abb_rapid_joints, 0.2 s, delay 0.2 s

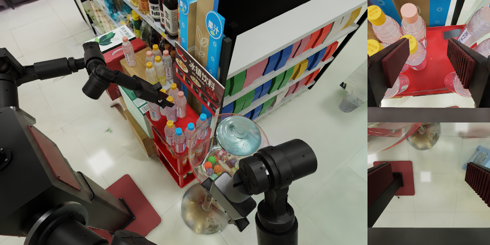R joints -67 14 135 -111 126 142 70, 329 -462 352, 1 2 -100, -2 -100 -2, 86. L joints 1 85 -33 -90 -47 108 -85, 505 25 241, 56 -10 -82, -17 -99 0, 49. Camera 182 -476 1038, 32 39 -86, 76 -65 -1
T_ROB_R: MoveAbsJ [-66.7,13.9,134.6,-111.5,125.5,141.8,70.2], vmax, fine, tool0;
T_ROB_R: g_MoveTo 85.6;
T_ROB_L: MoveAbsJ [0.6,85.3,-33.1,-90.2,-47.3,107.7,-85.0], vmax, fine, tool0;
T_ROB_L: g_MoveTo 49.4;

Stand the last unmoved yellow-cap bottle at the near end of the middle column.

T_ROB_L: MoveAbsJ [-7.9,94.4,-33.9,-84.0,-50.4,112.2,-89.0], vmax, fine, tool0;
T_ROB_L: g_MoveTo 50.3;
